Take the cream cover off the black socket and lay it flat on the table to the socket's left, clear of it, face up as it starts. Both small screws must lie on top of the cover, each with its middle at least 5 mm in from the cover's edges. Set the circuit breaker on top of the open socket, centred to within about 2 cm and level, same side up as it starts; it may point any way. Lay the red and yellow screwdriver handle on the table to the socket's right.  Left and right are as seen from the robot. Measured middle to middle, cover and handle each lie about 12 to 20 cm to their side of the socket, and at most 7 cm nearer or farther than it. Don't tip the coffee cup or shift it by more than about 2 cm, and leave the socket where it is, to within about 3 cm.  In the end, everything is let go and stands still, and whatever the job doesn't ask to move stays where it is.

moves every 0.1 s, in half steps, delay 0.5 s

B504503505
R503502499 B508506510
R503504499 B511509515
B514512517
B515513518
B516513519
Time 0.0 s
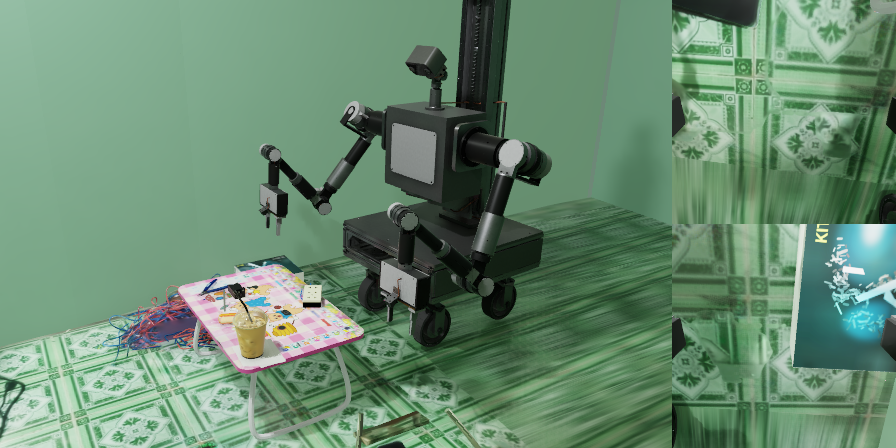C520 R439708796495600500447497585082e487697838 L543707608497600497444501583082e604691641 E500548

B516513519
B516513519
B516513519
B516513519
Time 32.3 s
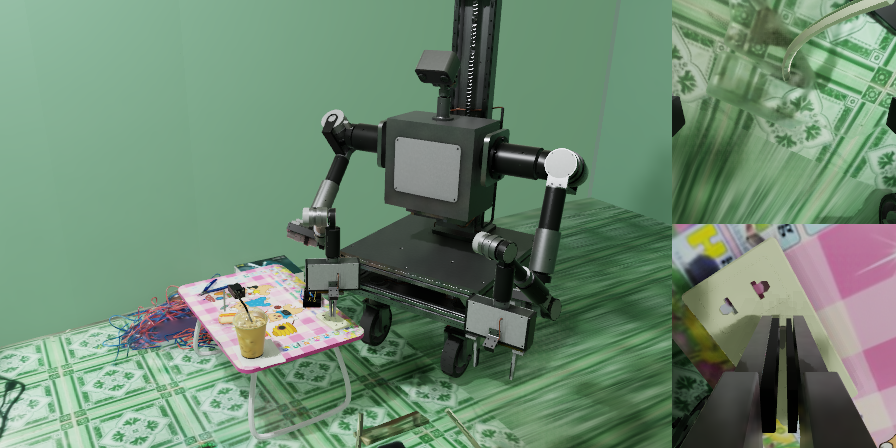C520 R497714637500600500400500492003e486684713 L593707555498600496420501560082e640691606 E500548

R498518501
R498512501
R500508503e485500504
R500504500500500500514e487498502
R498502501501500502509
R500500500
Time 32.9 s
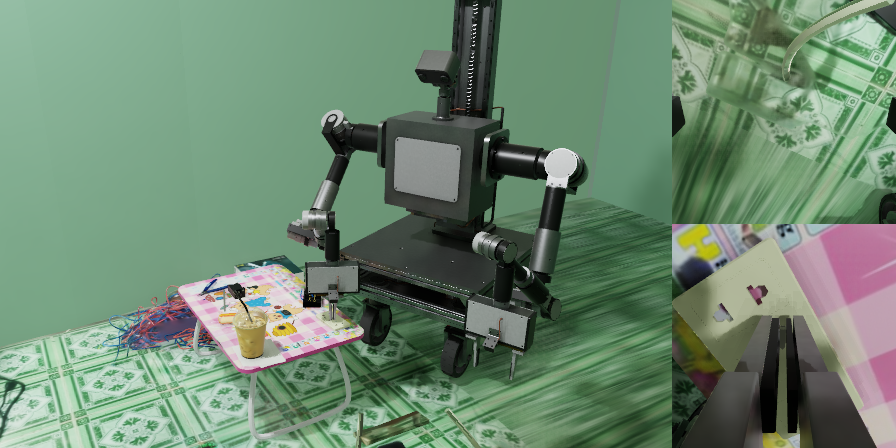C520 R497717637500600499400500493003e486685714 L593707555498600496420501560082e640691606 E500548

hold
hold
hold
hold
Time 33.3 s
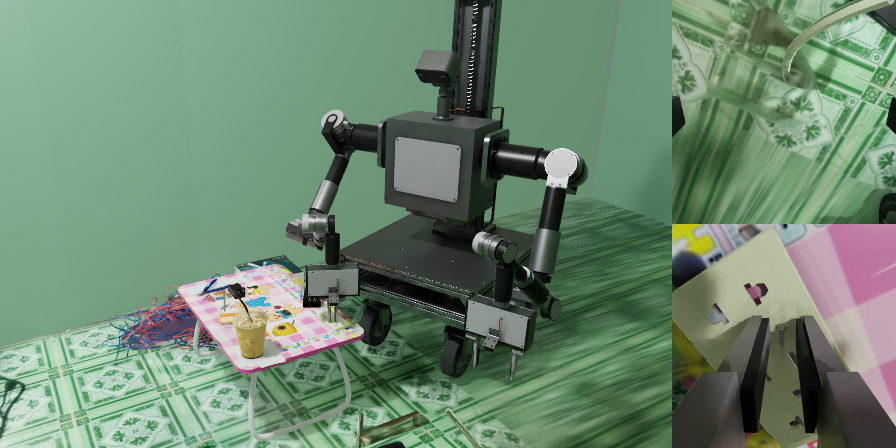C520 R497719638500600500400500493011e485686715 L593707555498600496420501560082e640691606 E500548

R500484500
R500468500
R480456510498484501540
R460452523497468500540
R469472516500480500522
R491492502500498500507
hold
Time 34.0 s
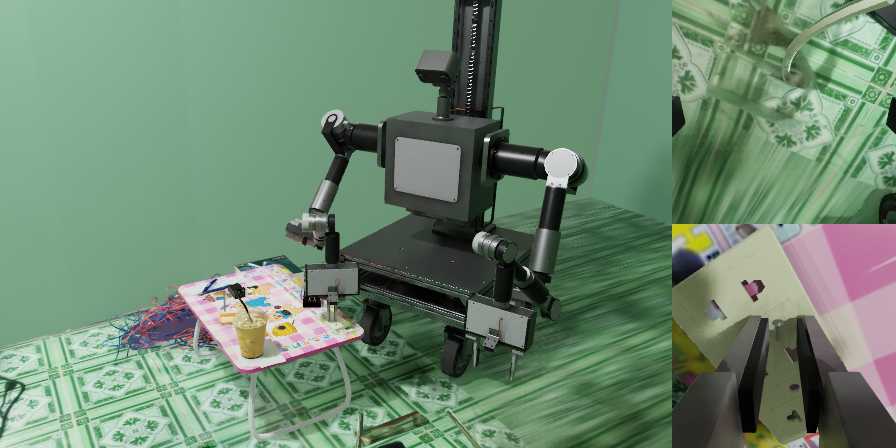C520 R497717638500600501400500493011e484685714 L593707555498600496420501560082e640691606 E500548

hold
hold
R488502504e494502505
R455508517502496499500e477506520
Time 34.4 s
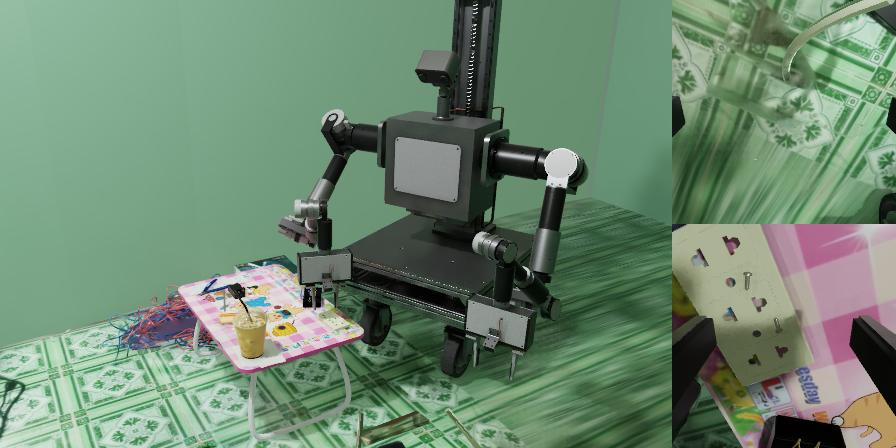C520 R491709640500600500402500479058e479683714 L593707555498600496420501560082e640691606 E500548

R415514534502490496500e456510538
R378516555502488496500e438514557
R354516573500488497500e429514572
R336514589499488498500e422512586
R333506601500486500500e422508592
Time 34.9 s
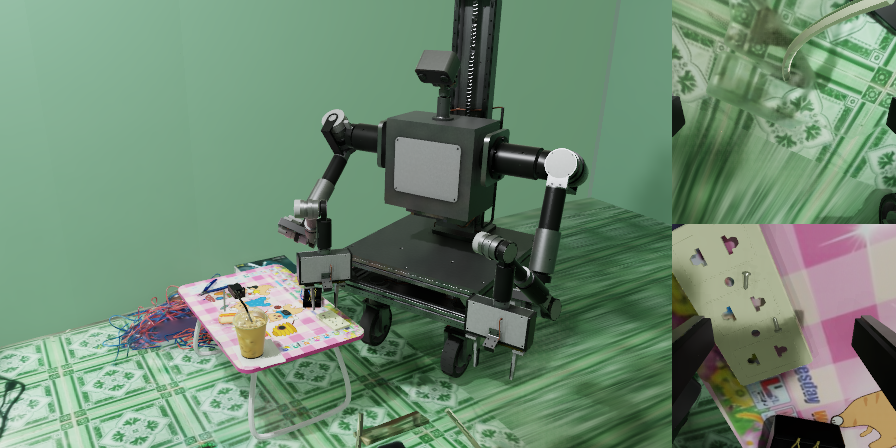C520 R488710642500600500403501477058e476683716 L593707555498600496420501560082e640691606 E500548

R342498607500486503500e429500592
R354490608498486504500e436496591
R379486599499488506500e446492581
R409486579501492504500e460492563
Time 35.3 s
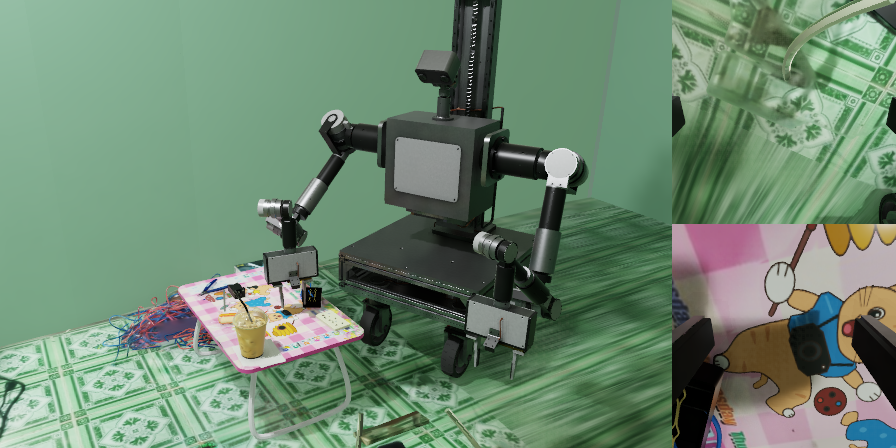C520 R459713656503600501406503466058e463686729 L593707555498600496420501560082e640691606 E500548

R446490548e478494537
R480496517e491498514
R497500502
hold
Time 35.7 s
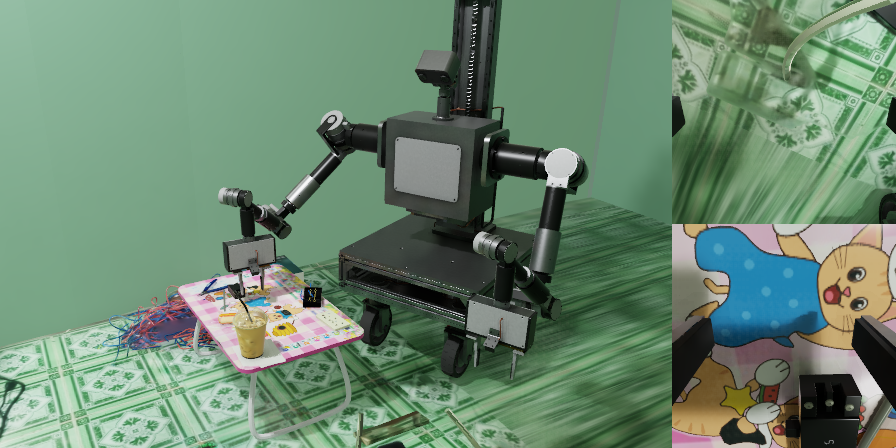C520 R432712675501600500410501456058e451686745 L593707555498600496420501560082e640691606 E500548

hold
hold
R498512501498498501500
R498524501
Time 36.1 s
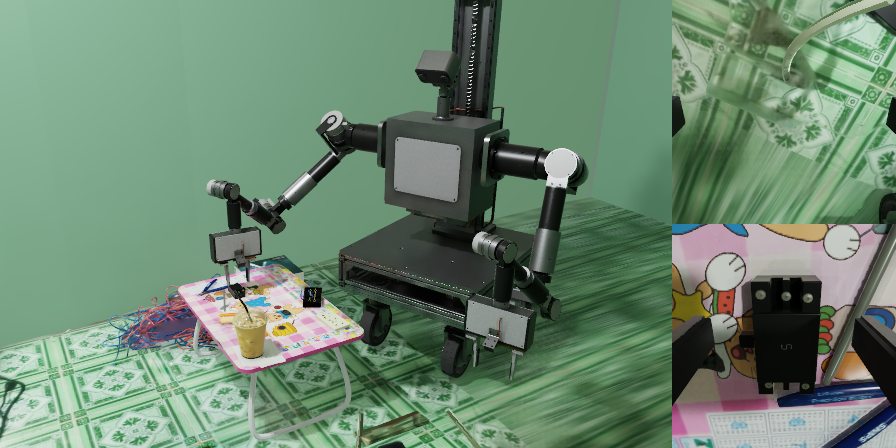C520 R422710684500600501411500454058e446685753 L593707555498600496420501560082e640691606 E500548

R500528503
R500526500500498500500
R500526500
R501524502
R501516502
R500512503
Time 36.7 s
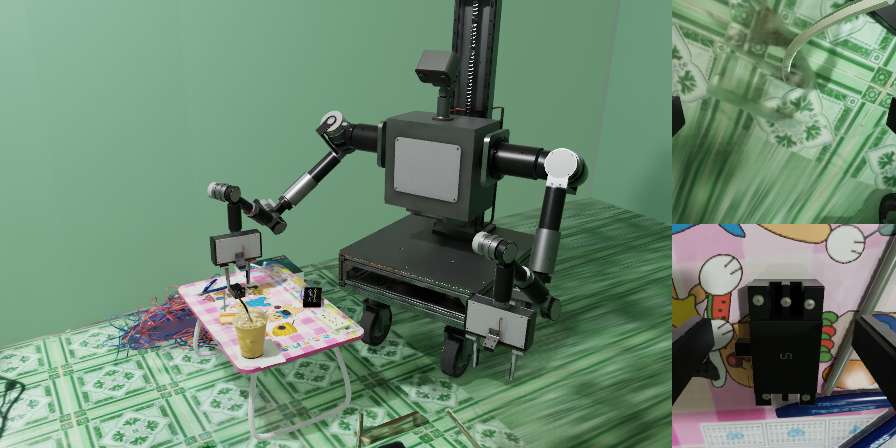C520 R422713684499600499411499454058e447686754 L593707555498600496420501560082e640691606 E500548

R498506501500500500466
R500502500500500500466
R500500500500500500489
R500500500500500500489
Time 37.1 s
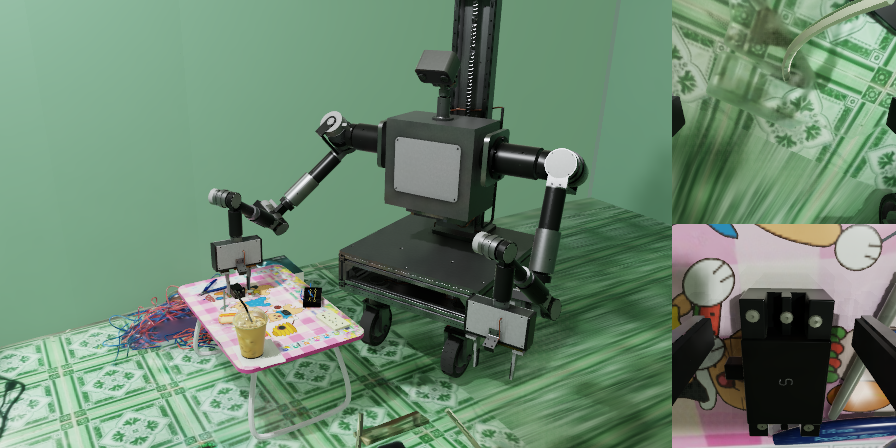C520 R422718684499600499412499453058e448687756 L593707555498600496420501560082e640691606 E500548

R500500500500500500489
R500482500
R500466500
R522458496500484500490
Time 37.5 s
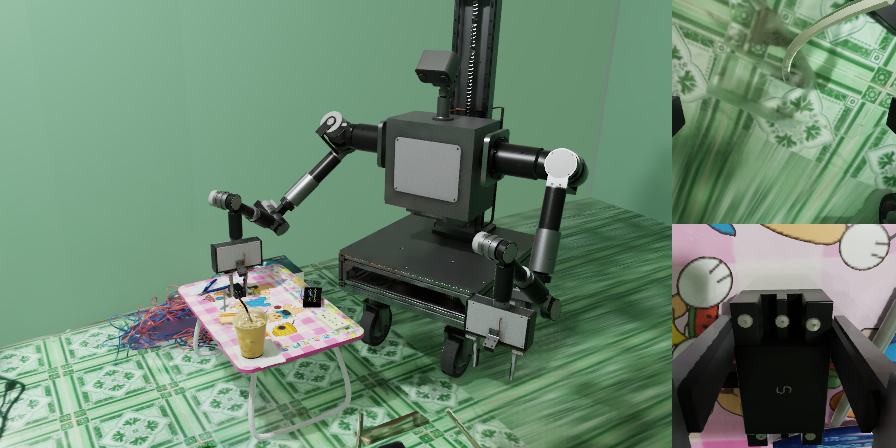C520 R422719684499600499412499453036e448687757 L593707555498600496420501560082e640691606 E500548

R544452492500468500490
R528472494500480500490
R505492496
hold
hold
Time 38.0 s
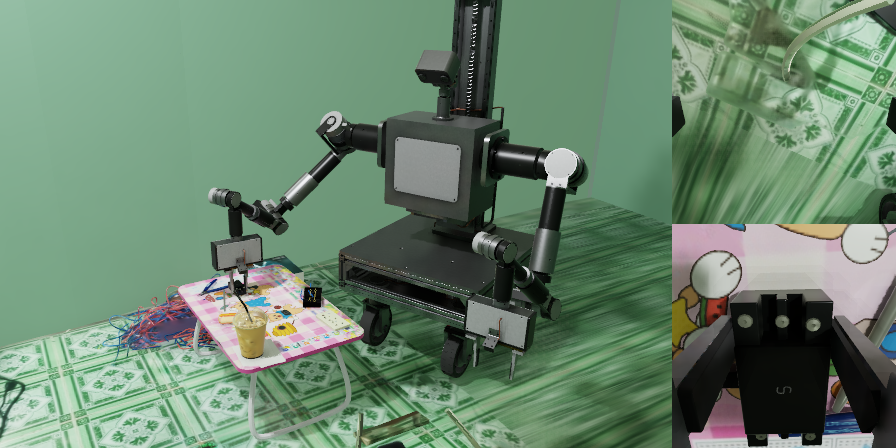C520 R424714684500600500414500449036e448687755 L593707555498600496420501560082e640691606 E500548

R533502485500494500490e508504491
R620502456500478500490e526510468
R711500440500462500490e544516446
R749498453500452500490e553516437
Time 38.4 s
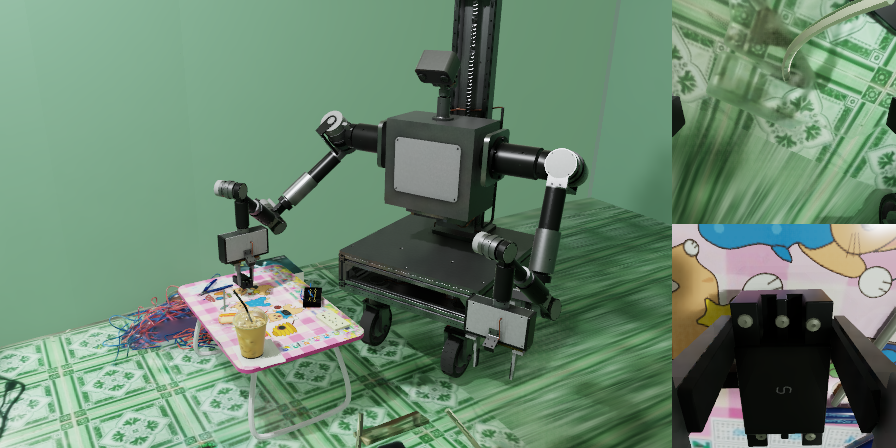C520 R428710684500600500420500440036e447686753 L593707555498600496420501560082e640691606 E500548

R733498483500454500490e551512441
R651500503500470500490e535508463
R558500504500486500490e515502483
R510498500
hold
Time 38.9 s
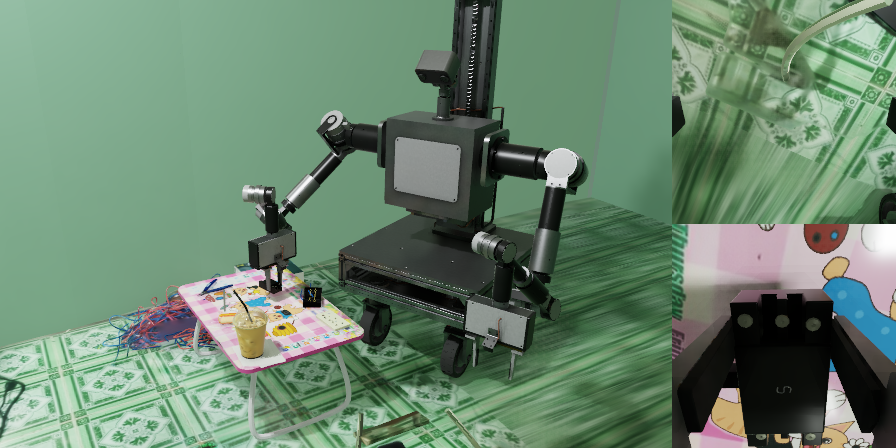C520 R466710674500600500436500423036e453688746 L592707555498600496420501560082e640691606 E500548

hold
hold
R499510498
R499520498
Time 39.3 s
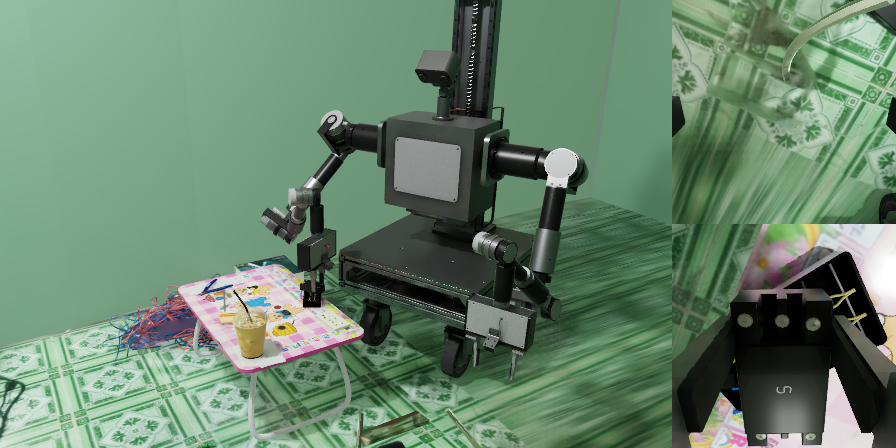C520 R485710674500600500447500415036e459689739 L593707555498600496420501560082e640691606 E500548

R498520501
R498518501
R498512501
R498508501
R500504500500500500515
R500502500500500500515
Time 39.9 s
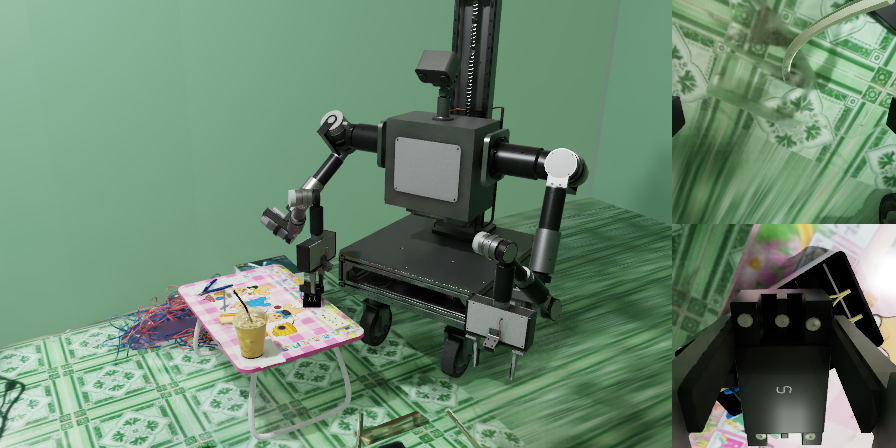C520 R485712674500600500447500415036e459690740 L593707555498600496420501560082e640691606 E500548

R500500500500500500505
hold
hold
hold
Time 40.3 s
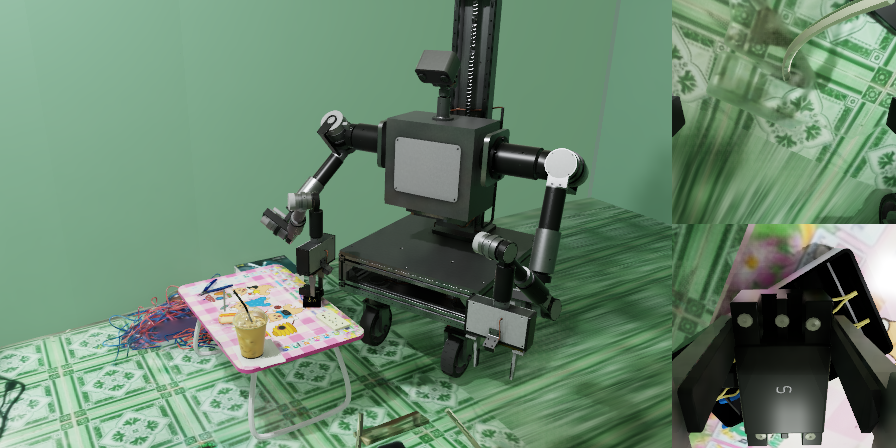C520 R485714674500600500447500415044e459690741 L593707555498600496420501560082e640691606 E500548

R500478500
R500456500
R474444485500484500500
R447436470498468501500
R461460479498482501500
R487488492
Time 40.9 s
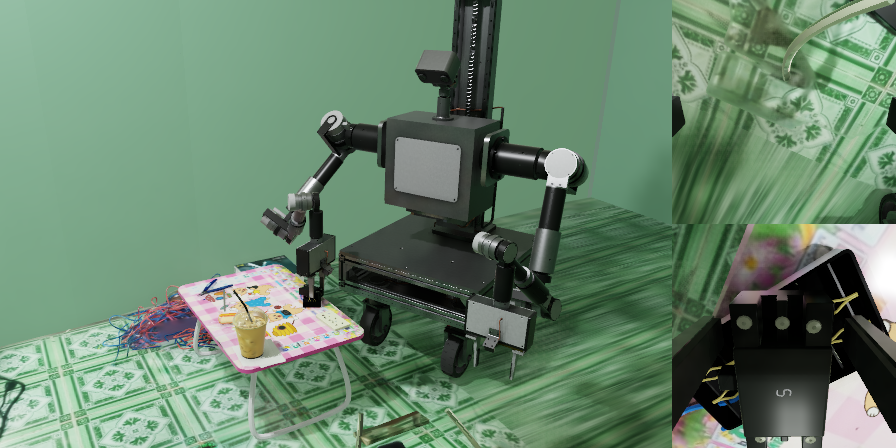C520 R484714675500600501447501415050e458689740 L593707555498600496420501560082e640691606 E500548

hold
hold
hold
R499502498e499498498
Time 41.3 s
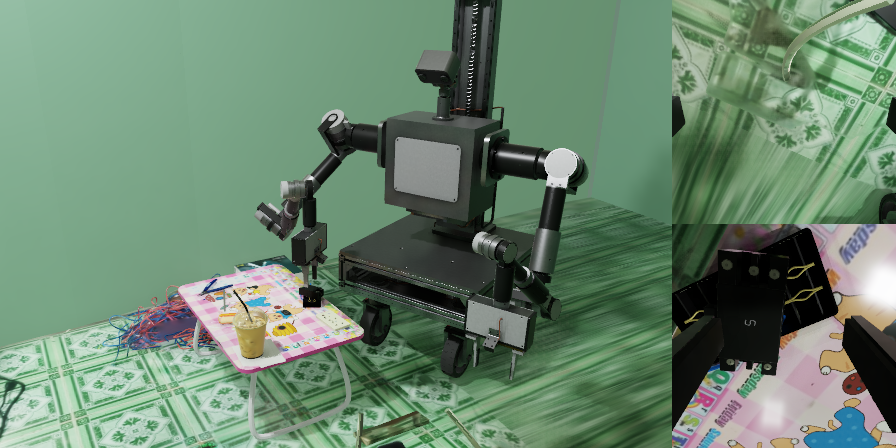C520 R479703671499600500459499409050e454684735 L593707555498600496420501560082e640691606 E500548

R490504490500494500500e495494496
R480506480503486500500e488488494
R470510470503480500500e483482491
R458512461502476499500e477478490
R447514457503474498500e473474491
R436516453502472499500e470470487
R429516453502472499500e469466489
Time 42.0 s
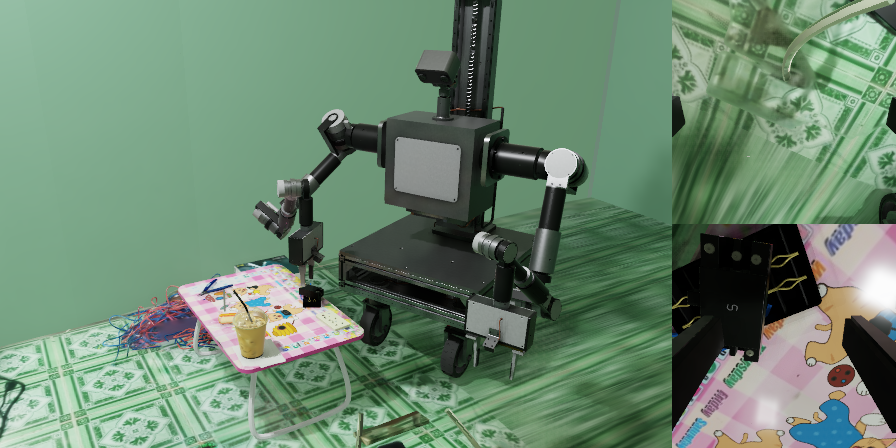C520 R476703669500600501464501407050e451682734 L593707555498600496420501560082e640691606 E500548

R422516454502470499500e467464490
R416514456499470498500e468464491
R411512459500472500500e468462491
R409510463498474501500e471462492
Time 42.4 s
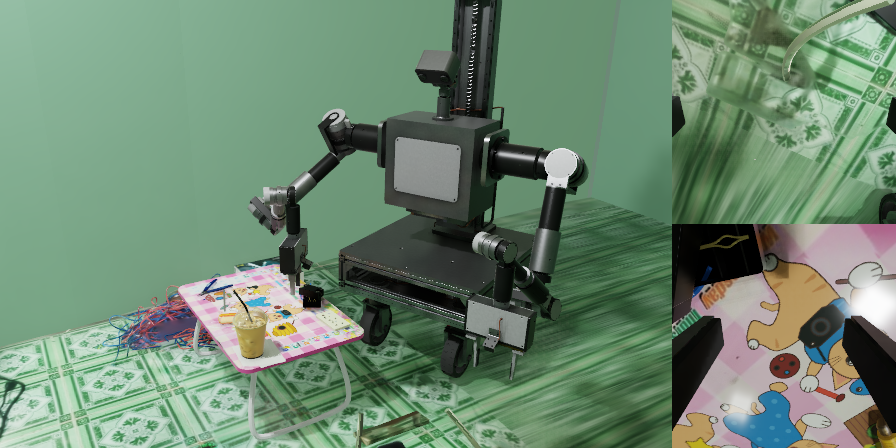C520 R467706661501600502482502402050e447677732 L593707555498600496420501560082e640691606 E500548

R411508469498476501500e472464493
R415506477498480501500e476468495
R423502481497482502500e479472496
R436502486498486501500e483476498
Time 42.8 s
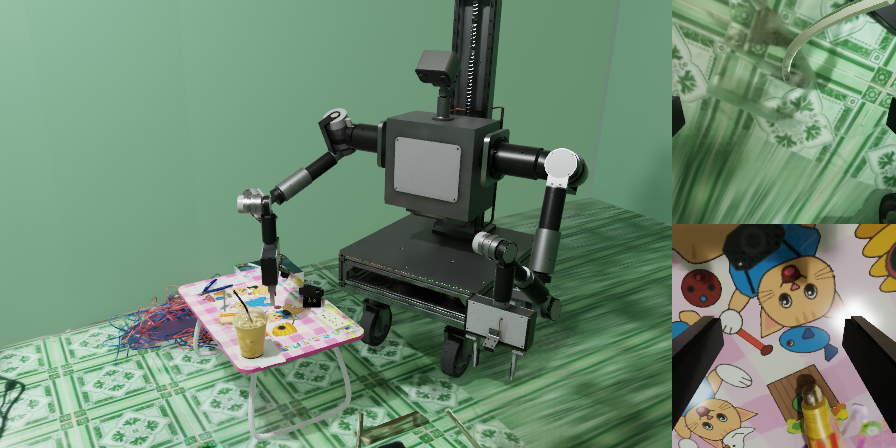C520 R450709651502600503506502400050e441670729 L593707555498600496420501560082e640691606 E500548

R453502491498492501500e488482497
R472500496498496501500e493490500
R489498498e497496500
hold
